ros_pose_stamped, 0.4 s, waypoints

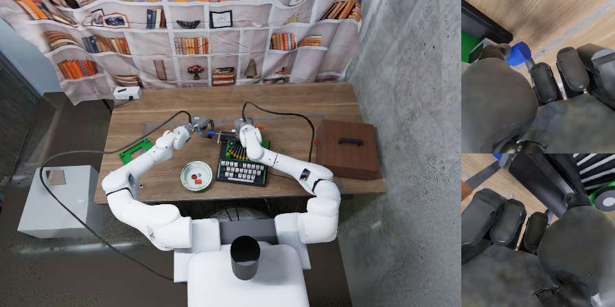R 589 -30 105, -2 -6 -100, -98 20 1, 26, tips -47 -147 232, -47 -183 233, -14 -138 140, 5 -143 133, 20 -150 124. L 618 112 101, 0 -26 -96, 100 -7 1, 24, tips -64 151 220, -64 185 220, -32 150 130, -9 154 129, 2 168 111. Camera -173 44 1332, 47 -2 -88, -6 -100 -1
right_pose: {position: {x: 0.5888, y: -0.0296, z: 0.1050}, orientation: {x: 0.633, y: -0.773, z: 0.016, w: 0.025}}
right_gripper: {position: 0.0261}
right_thumb: {thumb_x: -0.0467, thumb_y: -0.1467, thumb_z: 0.2325}
right_index: {index_x: -0.0467, index_y: -0.1832, index_z: 0.2333}
right_middle: {middle_x: -0.0142, middle_y: -0.1383, middle_z: 0.1401}
right_ring: {ring_x: 0.0049, ring_y: -0.1432, ring_z: 0.1333}
right_little: {little_x: 0.0204, little_y: -0.1499, little_z: 0.1238}
left_pose: {position: {x: 0.6181, y: 0.1119, z: 0.1007}, orientation: {x: 0.724, y: 0.676, z: -0.092, w: 0.096}}
left_gripper: {position: 0.0237}
left_thumb: {thumb_x: -0.0641, thumb_y: 0.1514, thumb_z: 0.2196}
left_index: {index_x: -0.0640, index_y: 0.1845, index_z: 0.2199}
left_middle: {middle_x: -0.0324, middle_y: 0.1502, middle_z: 0.1302}
left_ring: {ring_x: -0.0095, ring_y: 0.1537, ring_z: 0.1286}
left_little: {little_x: 0.0023, little_y: 0.1680, little_z: 0.1108}

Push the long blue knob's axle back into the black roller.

right_pose: {position: {x: 0.5884, y: -0.0295, z: 0.1046}, orientation: {x: 0.633, y: -0.773, z: 0.016, w: 0.025}}
right_gripper: {position: 0.0201}
right_thumb: {thumb_x: -0.0467, thumb_y: -0.1465, thumb_z: 0.2325}
right_index: {index_x: -0.0471, index_y: -0.1840, index_z: 0.2335}
left_pose: {position: {x: 0.6144, y: 0.0998, z: 0.1009}, orientation: {x: 0.726, y: 0.674, z: -0.093, w: 0.095}}
left_gripper: {position: 0.0163}
left_thumb: {thumb_x: -0.0641, thumb_y: 0.1513, thumb_z: 0.2196}
left_little: {little_x: 0.0022, little_y: 0.1681, little_z: 0.1108}
